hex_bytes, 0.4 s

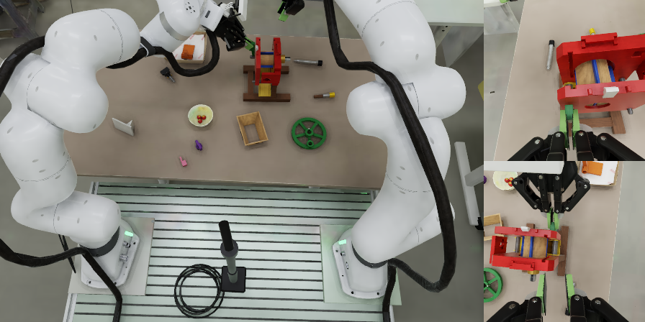R 131 811 813, -35 93 -13, -9 11 99, 26. L 32 915 786, 72 70 0, -1 1 -100, 10. Camera 1076, 1 92 38, 100 -1 0

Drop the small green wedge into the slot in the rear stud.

800800800800800800B577C77FE846800800800FFF
